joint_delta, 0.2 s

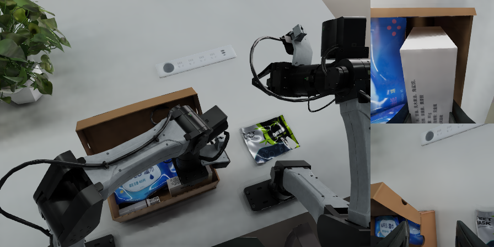R joints -17 53 72 -77 -31 4, 207 -263 290, 59 36 -72, -3 -88 -47, 45. L joints -69 112 91 -73 11 19, 93 -49 98, -22 0 -98, -98 -4 22, 26. Camera -75 21 827, 40 -13 -91, -32 -95 0

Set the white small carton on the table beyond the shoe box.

R626457448604591641500 L519448563383503521492
